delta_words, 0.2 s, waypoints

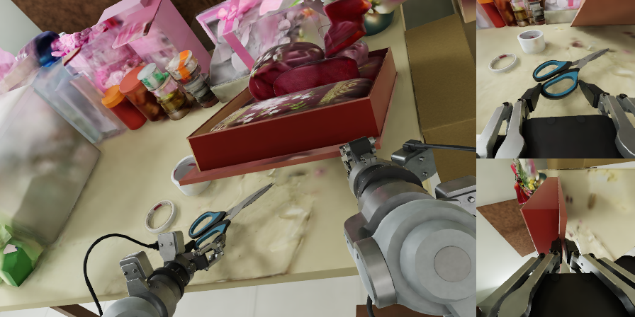R -99 487 460, -29 41 86, -13 88 -46, 9. L -453 668 523, 8 57 82, 100 0 -9, 71. Camera 705, -36 63 69, 87 50 0

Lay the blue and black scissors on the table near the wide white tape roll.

R right 0 tipright 1 close 9 L left 58 down 1 away 13 ccw 6 close 30
